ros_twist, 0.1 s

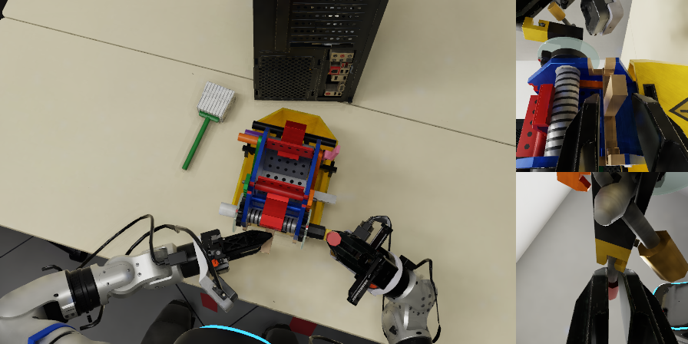R 252 -82 236, 12 79 60, -91 33 -26, 7. L 247 13 127, 55 -84 -2, -1 1 -100, 24. Camera 81 -28 942, 31 10 -95, 30 -96 0

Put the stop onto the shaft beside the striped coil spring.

right_twist: {linear: {x: 0.000, y: 0.000, z: 0.000}, angular: {x: 0.00, y: 0.00, z: 0.00}}
right_gripper: {position: 0.000}
left_twist: {linear: {x: 0.000, y: 0.001, z: 0.004}, angular: {x: -0.03, y: -0.03, z: 0.01}}
left_gripper: {position: 0.025}
